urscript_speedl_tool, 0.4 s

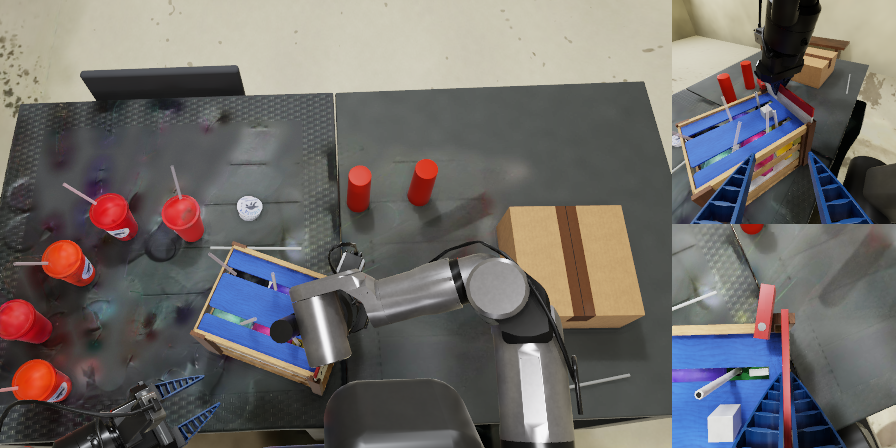R 4 1107 280, 12 94 32, 94 0 -35, 5. L -221 991 109, 78 34 53, 56 0 -83, 49. Camera 1308, -1 92 38, 100 1 0

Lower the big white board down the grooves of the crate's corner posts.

speedl(in_tool([-0.007, 0.000, 0.015, 0.00, 0.00, 0.00]), a=5) # right
rq_move(255) # right
speedl(in_tool([0.000, 0.000, 0.000, 0.00, 0.00, 0.00]), a=5) # left
rq_move(130) # left
